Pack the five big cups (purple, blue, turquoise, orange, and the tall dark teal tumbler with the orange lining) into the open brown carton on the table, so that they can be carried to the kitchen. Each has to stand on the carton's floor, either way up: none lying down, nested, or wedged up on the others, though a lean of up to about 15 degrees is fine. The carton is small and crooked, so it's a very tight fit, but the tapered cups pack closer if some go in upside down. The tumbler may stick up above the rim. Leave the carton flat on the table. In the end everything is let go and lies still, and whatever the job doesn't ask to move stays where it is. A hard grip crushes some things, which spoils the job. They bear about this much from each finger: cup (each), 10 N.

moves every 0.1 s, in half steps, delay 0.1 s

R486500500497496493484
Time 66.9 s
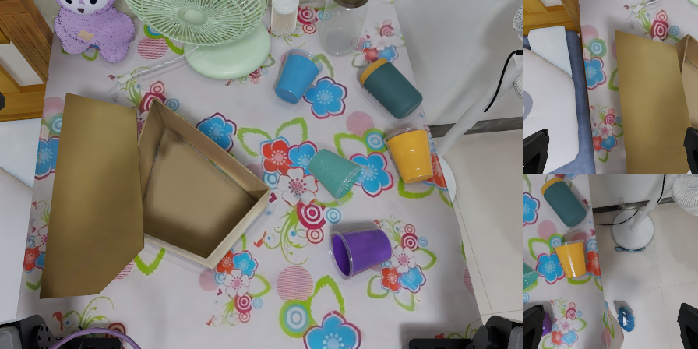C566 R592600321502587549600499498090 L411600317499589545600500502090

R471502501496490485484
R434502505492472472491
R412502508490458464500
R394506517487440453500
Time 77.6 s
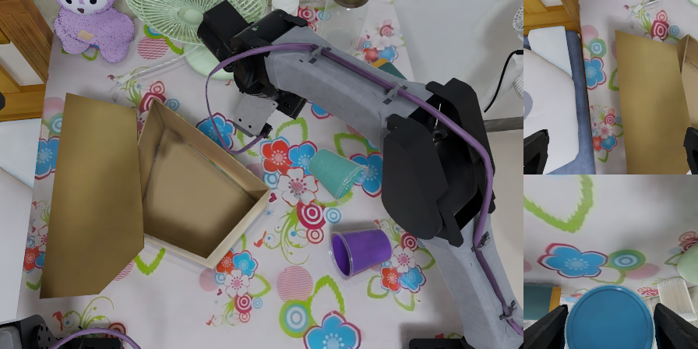C566 R509654360526585546421491560057 L411600317499589545600500502090

R428384421497572605500
R433394424494574609500
R434414431490574608500
R433430436488574610500
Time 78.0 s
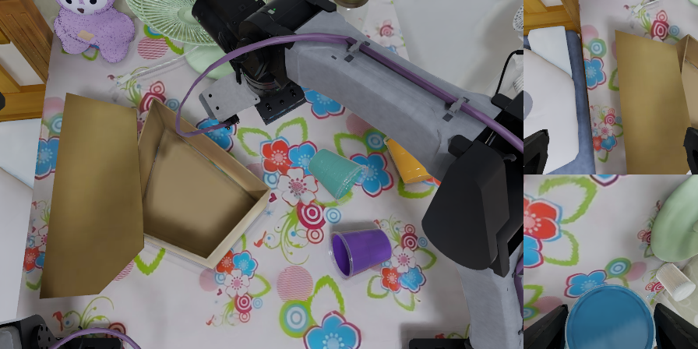C566 R500637349500590543455461581057 L411600317499589545600500502090

R428426444490574612500
R419422450493574614500
R410414457495574617500
R396422469497574619500
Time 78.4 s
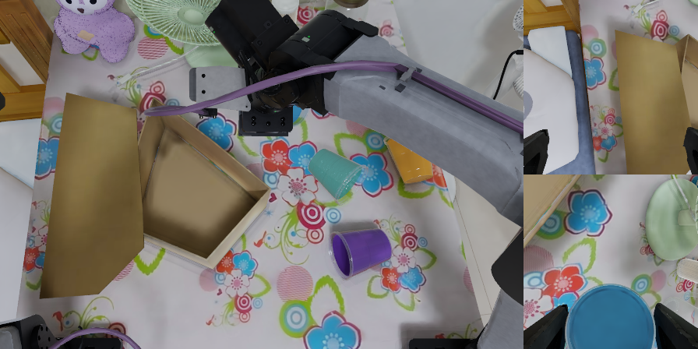C566 R495630339476586545506455589057 L411600317499590545600500502090

R388432480496574621500
R378446492496574621500
R376450504497574619500
R379464519500568609500
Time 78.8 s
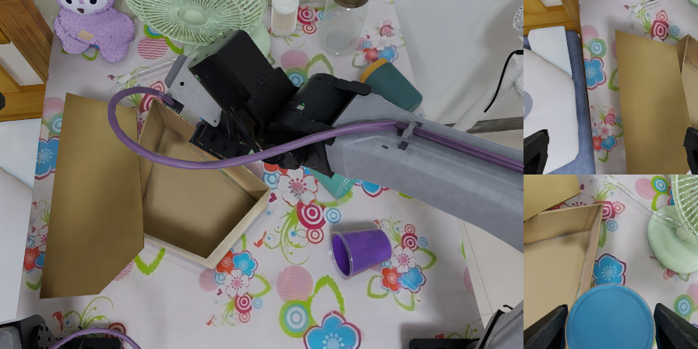C566 R481628332456571555554472580057 L411600317499590545600500502090

R384486530500562599500
R410518530497544568500
R433530524497528546500
R462504520501518531500
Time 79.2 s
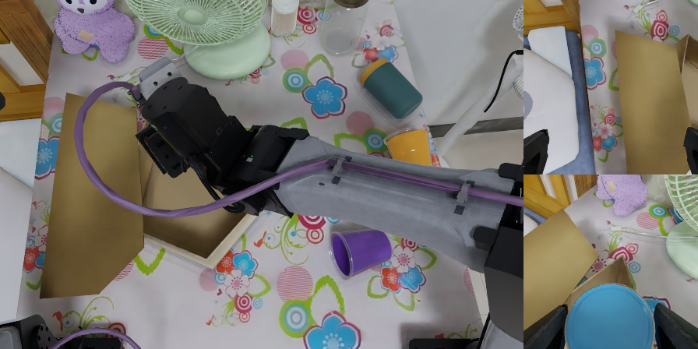C566 R465631332449555566578497563057 L411600317499590545600500502090

R475476518504512527500
R481462515506506523500
R482462513507504521500
R484464512507502517500
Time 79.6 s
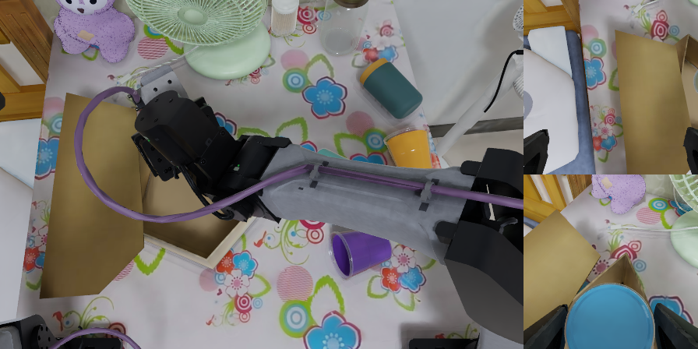C566 R463635333450554568581502558057 L411600317499590545600500502090

R484468510506502515500
R487472508506500513500
R489478506504500511500
R493488503503500507500
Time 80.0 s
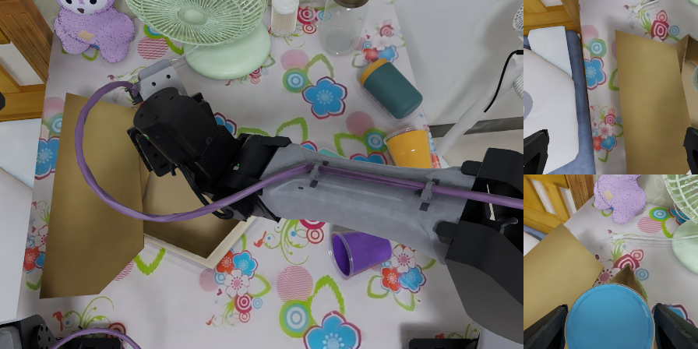C566 R462632334448549570582505558057 L411600317499590545600500502090

R498494502
hold
hold
hold
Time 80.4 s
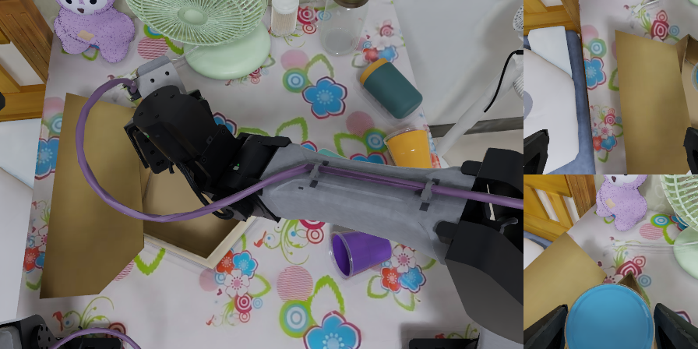C566 R461630335447547570582506557057 L411600317499590545600500502090

R498516500
R496530499500500502500
R496550501
R496574501
R502594498
R504600499497500495500
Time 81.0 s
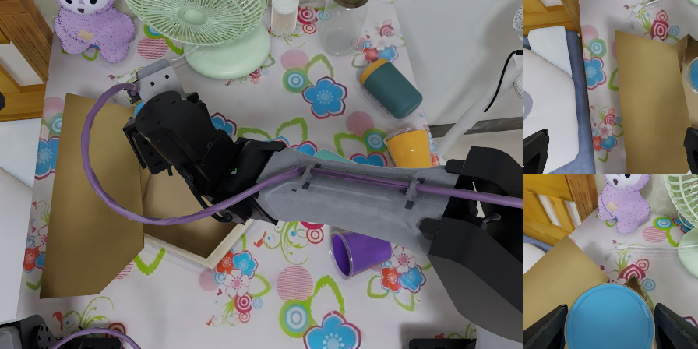C566 R459633336445544571581508557057 L411600317499590545600500502090

R507598497497500493500
R511616496494498489500
R516622490491498482500
R524624488487498478500
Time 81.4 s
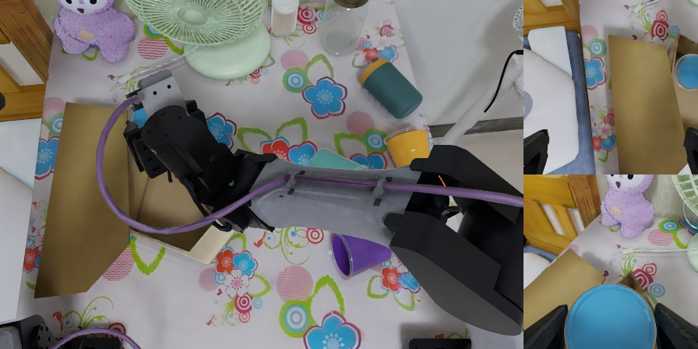C566 R457638337443538573581512557057 L411600317499590545600500502090

R526620488488498476500
R520588489491498482500
R513558492494498489500
R511542492495498491500
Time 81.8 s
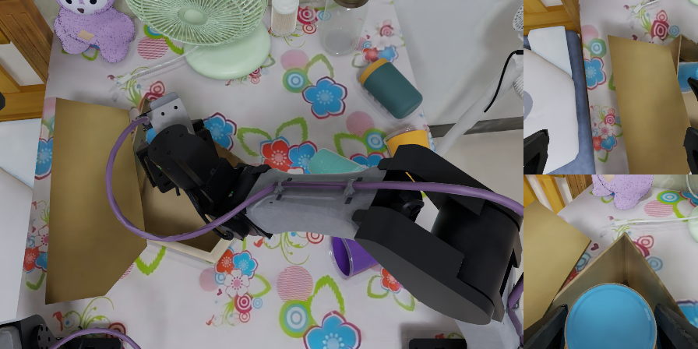C566 R459651336446545571582508557057 L411600317499590545600500502090

R511534494497498491500
R511534494497498491500
R511534492497498491500
R511534492495498491500
R511532494497498493500
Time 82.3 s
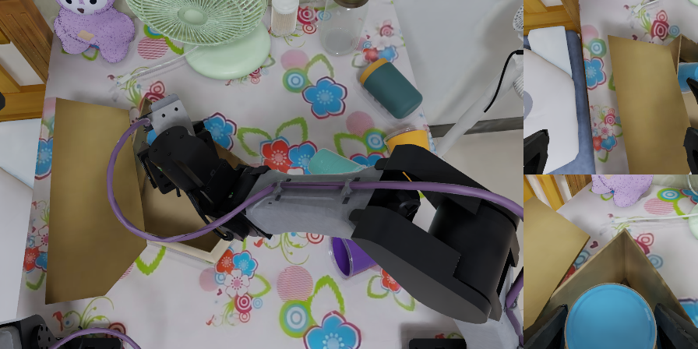C566 R459652336447546571582508557057 L411600317499590545600500502090

R507522495497498493500
R503512496
hold
hold
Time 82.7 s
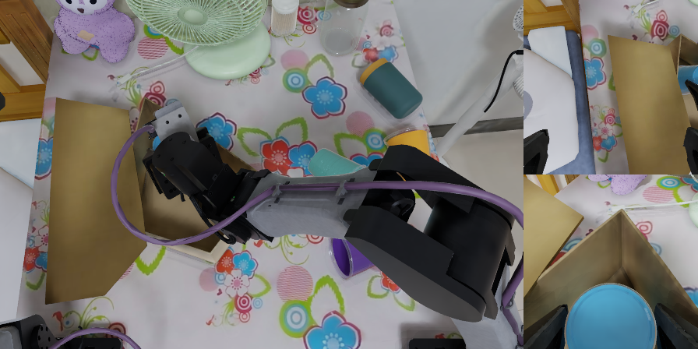C566 R461656335448548570582506557057 L411600317499590545600500502090

hold
R496498501
R493498503
R487496506
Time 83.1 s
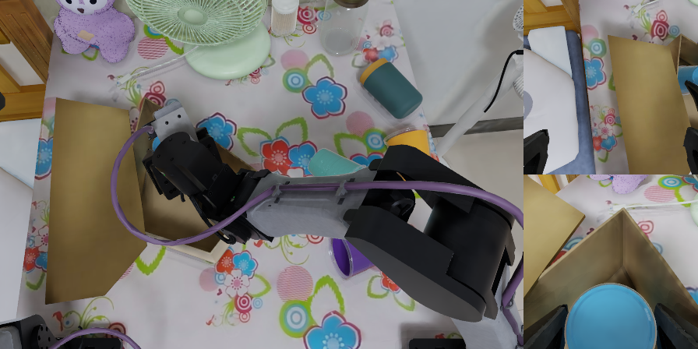C566 R461656335448549570582506557057 L411600317499590545600500502090

R482492509
R483490507
R489490504
R491492503
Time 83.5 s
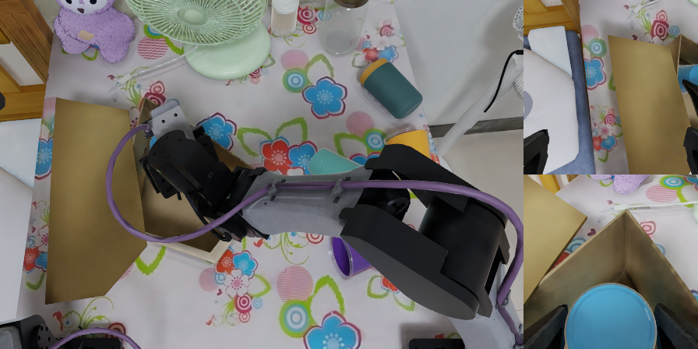C566 R459656336448549570582506557057 L411600317499590545600500502090

R491492503
R491490503
R491490503
R493490503
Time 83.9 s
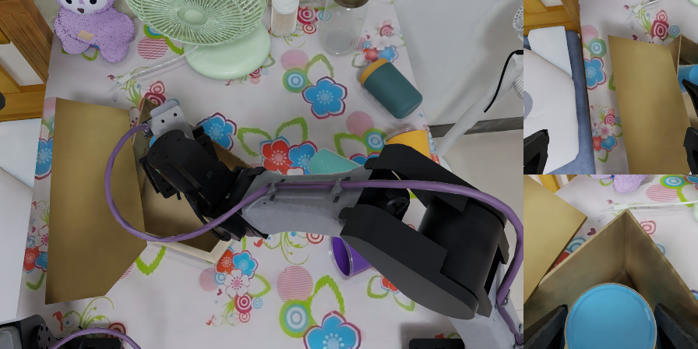C566 R459656336448549570582506557057 L411600317499590545600500502090

R496496501
hold
hold
hold
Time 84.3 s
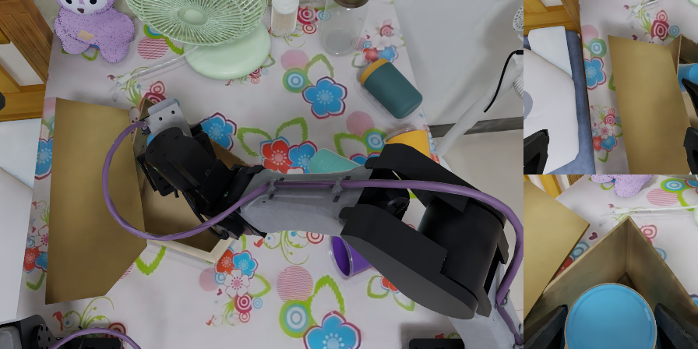C566 R458655336448549570582506557057 L411600317499590545600500502090

hold
hold
hold
R500498500500500502509
R500498500500500502509
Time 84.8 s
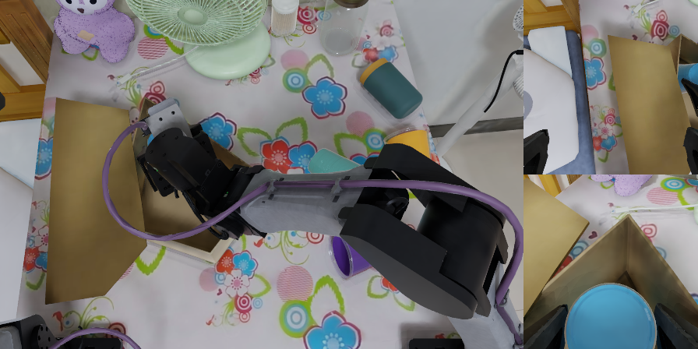C566 R458655336448549570582506557059 L411600317499590545600500502090

R500498500500500502506
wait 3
R505480495
R510464487
R519452481496502499500
R527438474492506501500
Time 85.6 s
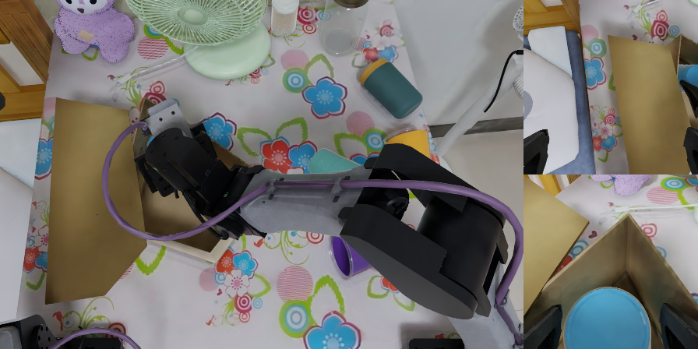C566 R459655336448550569582506557065 L411600317499590545600500502090

R545418463479516507500
R563412451468526511500
R601436438449542516500
R634464425432552517500
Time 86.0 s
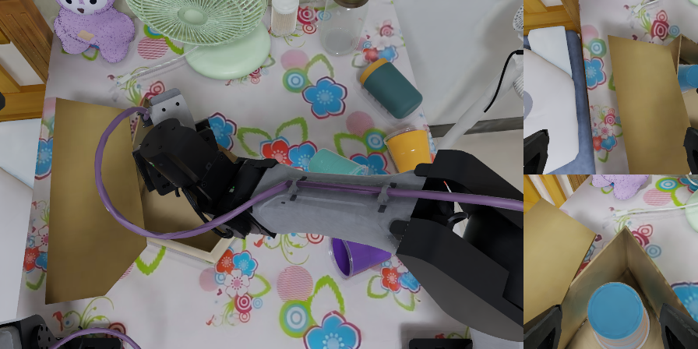C566 R463643330449554567584516552065 L411600317499590545600500502090

R657498418418562517500
R662518415408566517500
R658524416404568519500
R656526416402568518500
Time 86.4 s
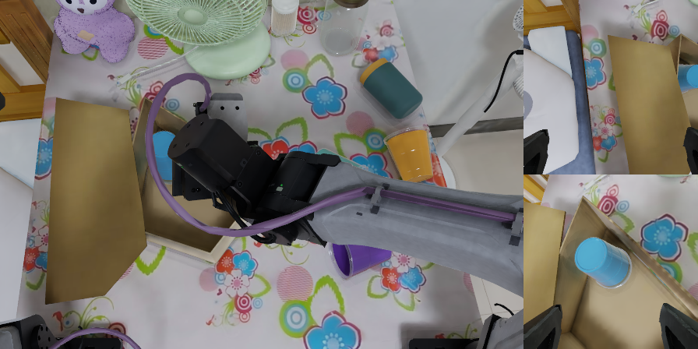C566 R481638319457570557590539519065 L411600317499590545600500502090

R649522417400568518500
R644520412399564520500
R640520411399562520500
R638522409399560520500
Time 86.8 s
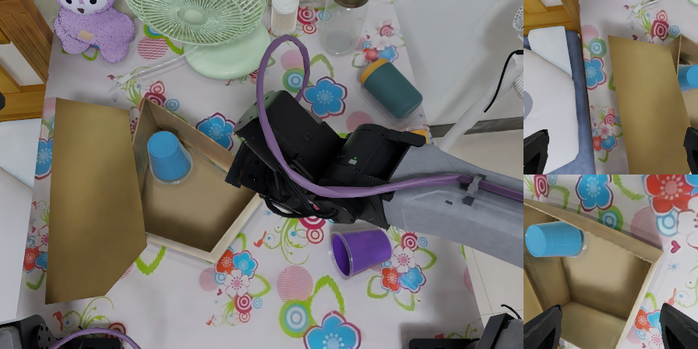C566 R501639311462586534582548469065 L411600317499590545600500502090

R638528413399556520500
R637530415401554522500
R641538418405550521500
R639538421411546522500
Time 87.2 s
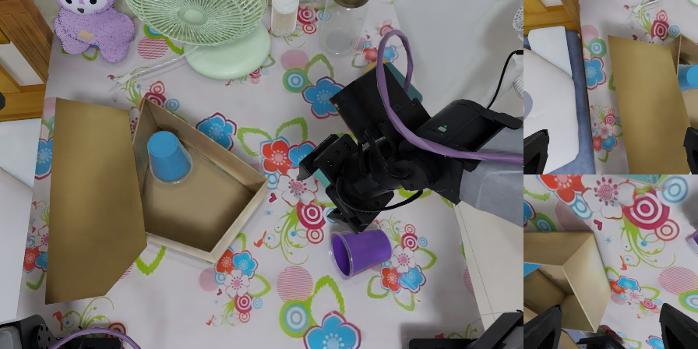C566 R523643304458591508559533427065 L411600317499590545600500502090

R629538430426540520500
R618536436438532518500
R586530443453520515500
R561526451464512510500
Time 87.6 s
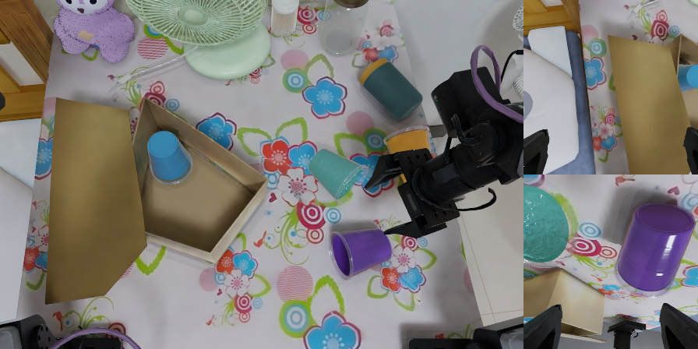C566 R546649301450586493532511406065 L411600317499590545600500502090

R528512454474502508500
R511504457481498507500
R501498458485496506500
R499500459485496506500
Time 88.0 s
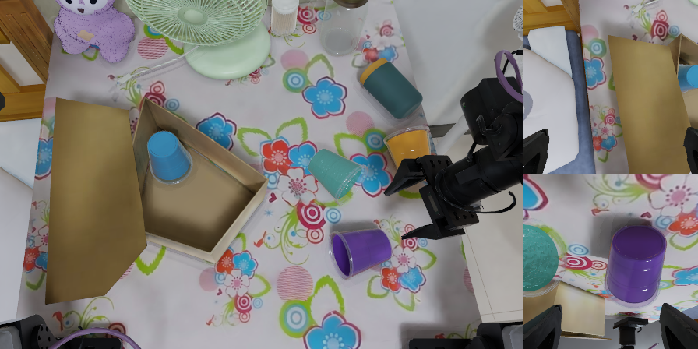C566 R551652300448584489528505404065 L411600317499590545600500502090

R501500460483498503500
R501500460483498503500
R500500464486498502500
R500498474489498502500
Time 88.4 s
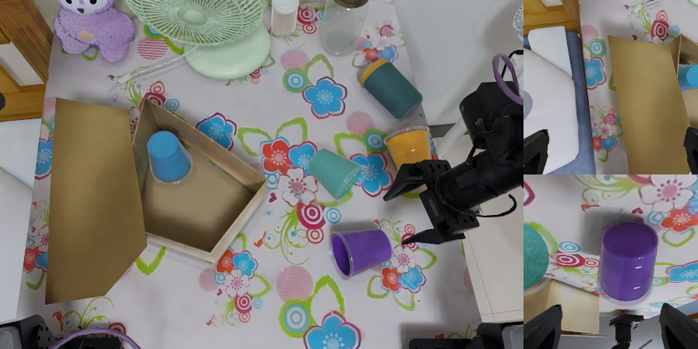C566 R551652298447583486529502404065 L411600317499590545600500502090

R500498486494500501500
R501496494
hold
hold
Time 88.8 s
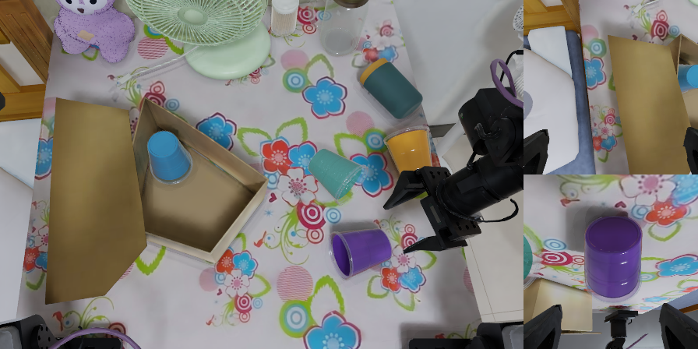C566 R551652295446582482530498405065 L411600317499590545600500502090

hold
hold
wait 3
R496520512506500499512
R493540519512502500512
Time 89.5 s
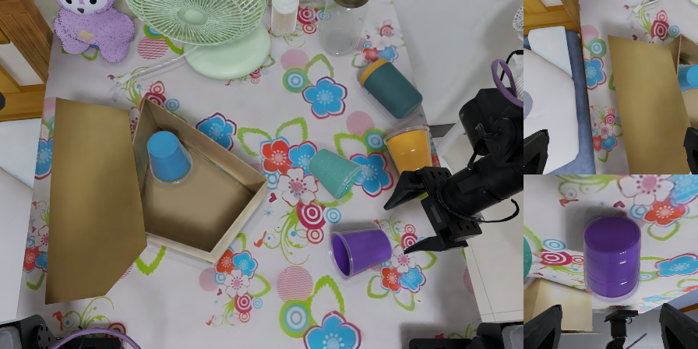C566 R551652295446582482529498404068 L411600317499590545600500502090

R487568516510502500507
R484586514508502501500
R480582511
R482570511504500501500
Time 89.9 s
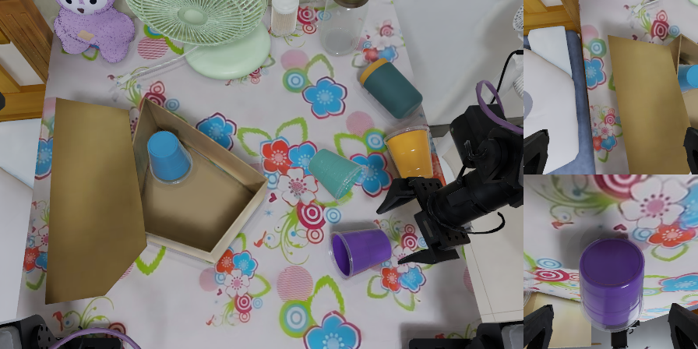C566 R550661294446583483529500404077 L411600317499590545600500502090

R484550512504500501500
R487540508502500500500
R489528502
R491518503
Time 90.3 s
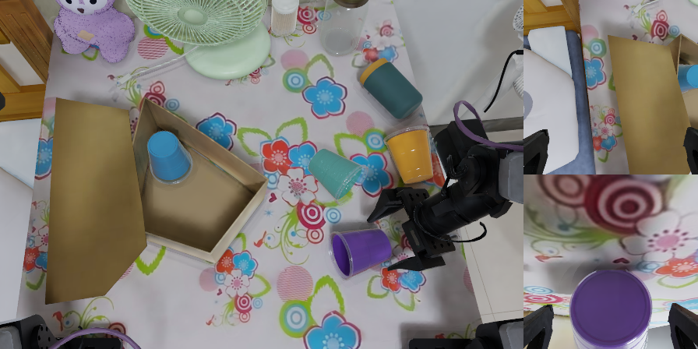C566 R549669293446583483530500405077 L411600317499590545600500502090

R493512505
R493510505
R494510501
R496508499
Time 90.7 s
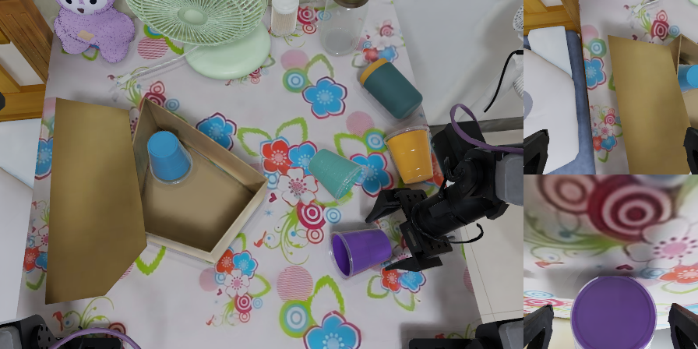C566 R548670294446583484530501404077 L411600317499590545600500502090

R498504500
hold
hold
hold
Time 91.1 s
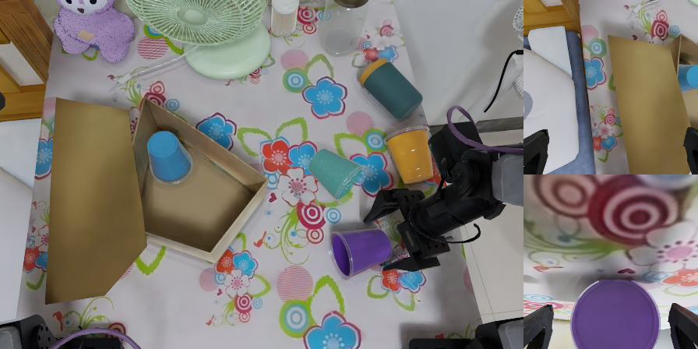C566 R548671294446583484529500404077 L411600317499590545600500502090

hold
R500500500498500500480
R500500500500500500480
R500500500500500500489
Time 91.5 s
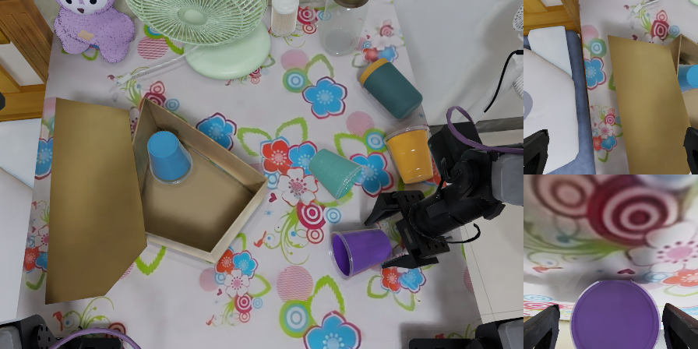C566 R548671294446583483529500404064 L411600317499590545600500502090

hold
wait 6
R499476494496500499500
R498454489492502499500
R488428498494502499500
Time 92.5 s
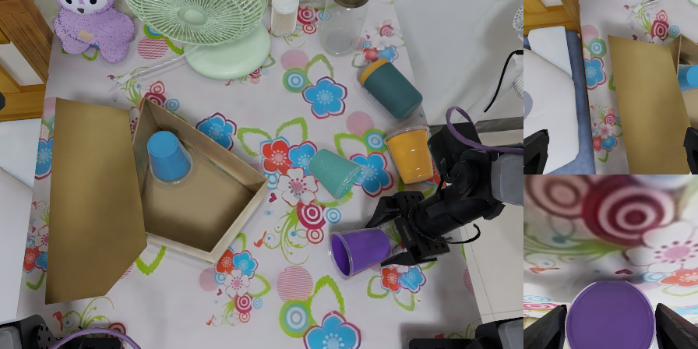C566 R548670293446582482529499404058 L411600317499590545600500502090

R476412512
R473420518500500500500
R475436516500500500500
R487462504
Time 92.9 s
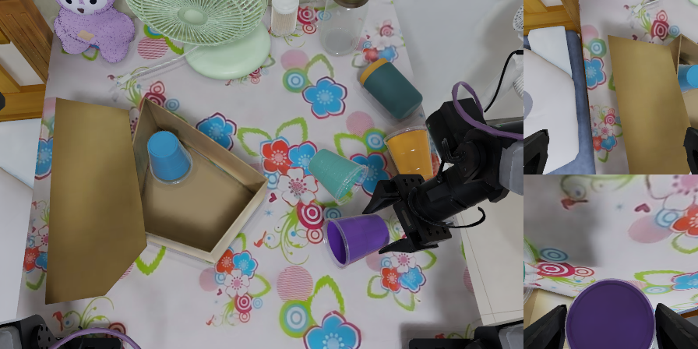C566 R544659296446583484530501405058 L411600317499590545600500502090

R496478499
R500486498
R500488500
R499488504
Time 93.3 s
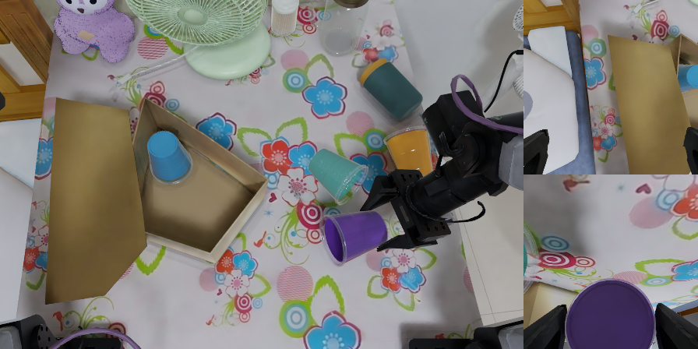C566 R543657296447583482530499405058 L411600317499590545600500502090

R499488504
R499488506
R499492504
R500496502
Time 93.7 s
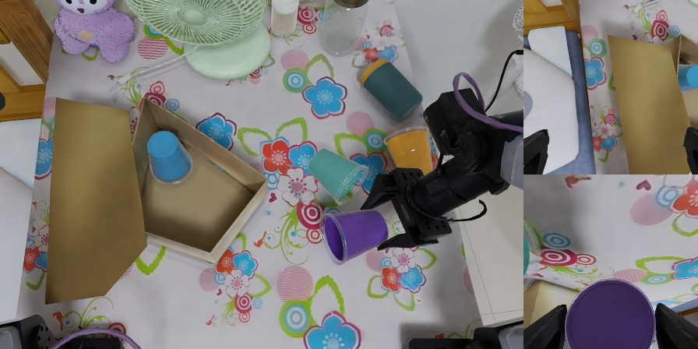C566 R543655296447583483530499404058 L411600317499590545600500502090

hold
hold
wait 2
R485486506510492502500
R472472512522486502500
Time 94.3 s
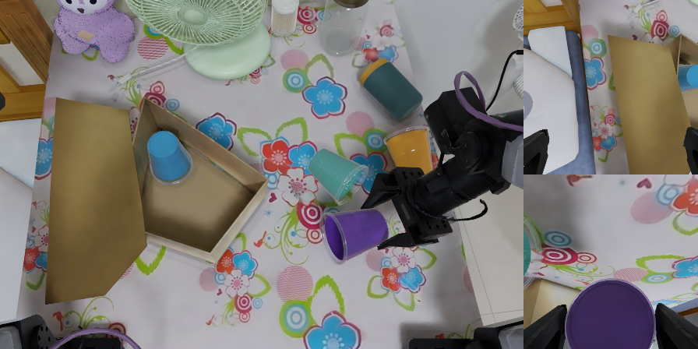C566 R543655296447583483530500405058 L411600317499590545600500502090

R446450522544466505500
R428436529560454506500
R421432538576440506500
R420432542586432506500
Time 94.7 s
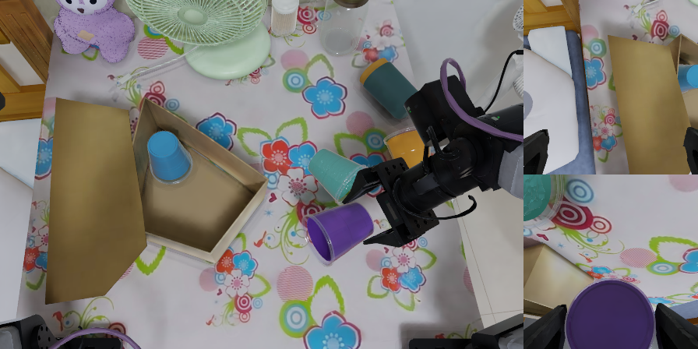C566 R533647297446583489546518413058 L411600317499590545600500502090

R424436542592430507500
R426438545594428507500
R423438548598428510500
R421438552600426510500
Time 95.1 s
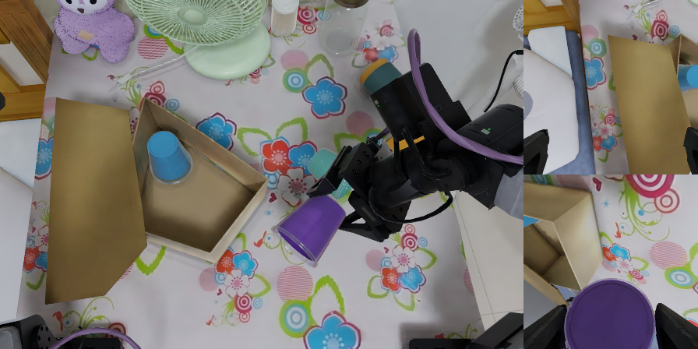C566 R521637299443582500570548448058 L411600317499590545600500502090

R415438551603426513500
R410438552605426515500
R404442551607426517500
R398446552609426518500
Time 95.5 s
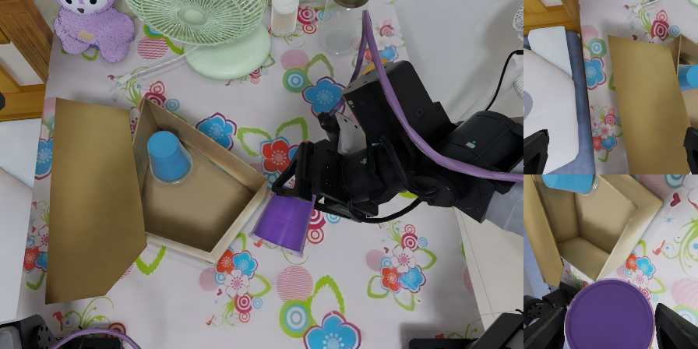C566 R510630302436576510576565500058 L411600317499590545600500502090

R392456553609424518500
R388462553609424518500
R384470552608426520500
R381472545608424524500
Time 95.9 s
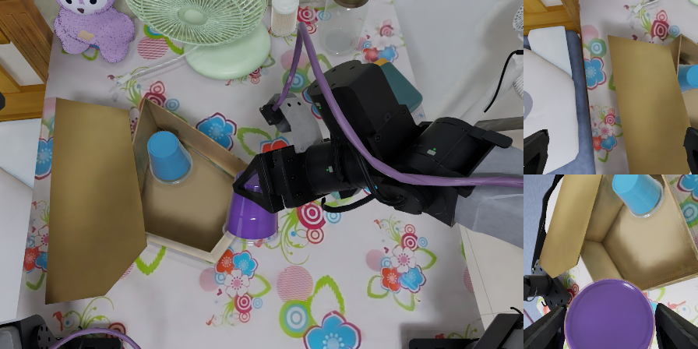C566 R496627306427567514562557554058 L411600317499590545600500502090

R376482541606422523500
R372488538603422525500
R373496536593430523500
R375500532584438522500
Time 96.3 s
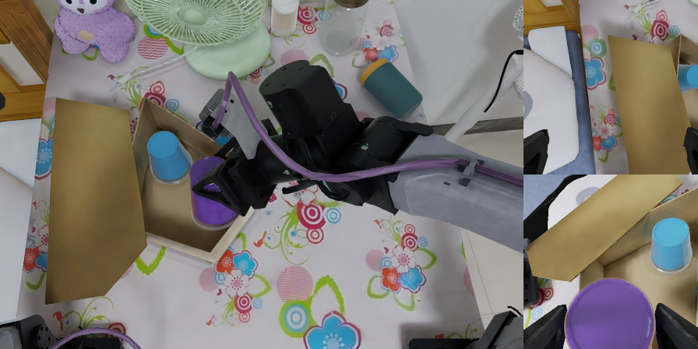C566 R479630310419558509532531590058 L411600317499590545600500502090

R398498528564454521500
R419496525546468518500
R448490518530482515500
R465488515522490514500
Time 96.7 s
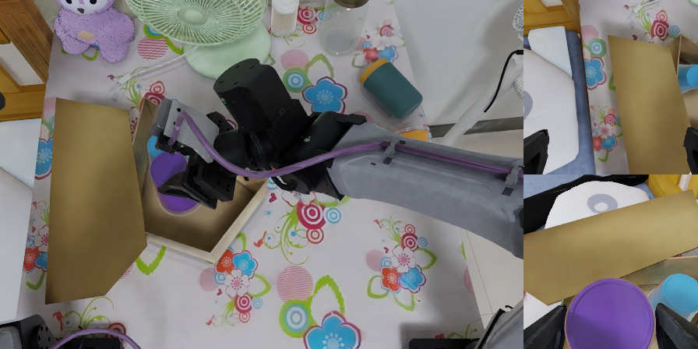C566 R466633313415553504510509599058 L411600317499590545600500502090

R476488510516492511500
R480490511513494510500
R480492509511496510500
R482494509511496508500
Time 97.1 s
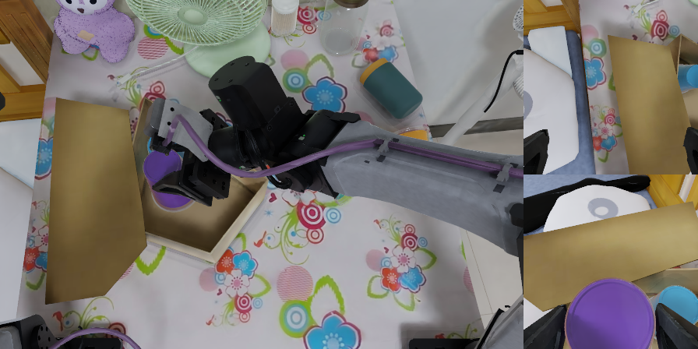C566 R464632313414551503507505600058 L411600317499590545600500502090

R484496510509498508500
R487494506507498505500
R491492505505498505500
R495492503
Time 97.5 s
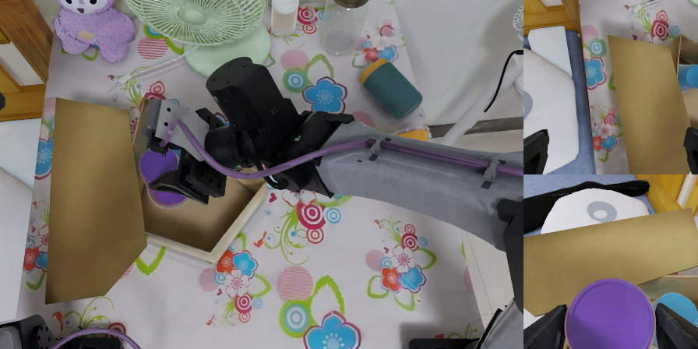C566 R462632314413549504506502600058 L411600317499590545600500502090

R498496502
hold
hold
hold
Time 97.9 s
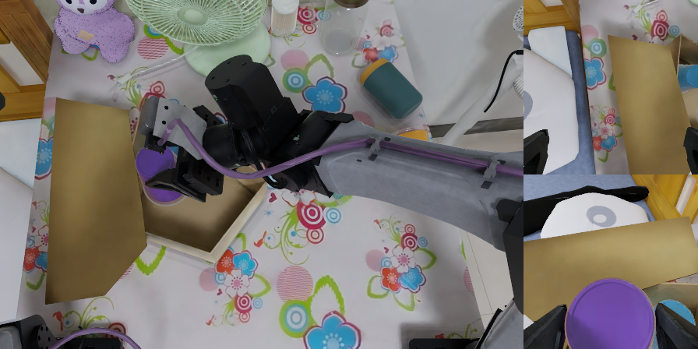C566 R462631314412547504505501600058 L411600317499590545600500502090

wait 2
R500514500500502500500
R498524502502504502500
R496540501
R496558497
R497568495
R496568497
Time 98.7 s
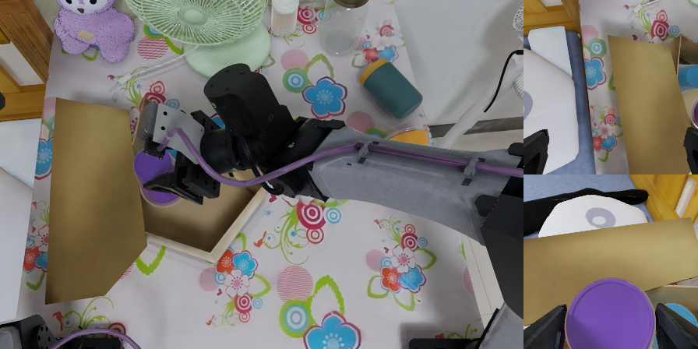C566 R460635314411546504504499600058 L411600317499590545600500502090

R494562499
R494560499498506500500
R496558497498506498500
R499558496496506497500
